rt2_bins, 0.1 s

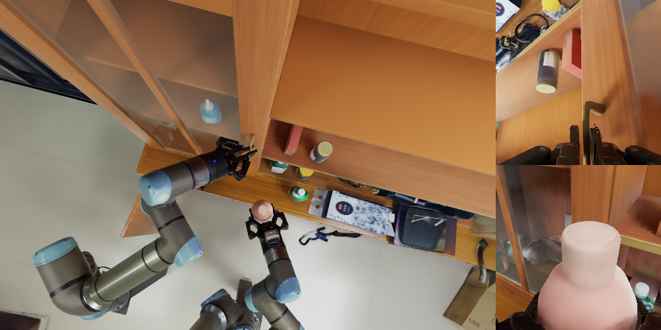R 505 -265 799, 77 40 -50, 46 -89 0, 73. L 645 -189 1059, 58 -62 -53, 73 68 0, 12. Camera 444 -223 1919, 18 4 -98, 22 -98 0

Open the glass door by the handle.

0 128 128 128 128 128 128 156 126 128 128 128 128 128 221
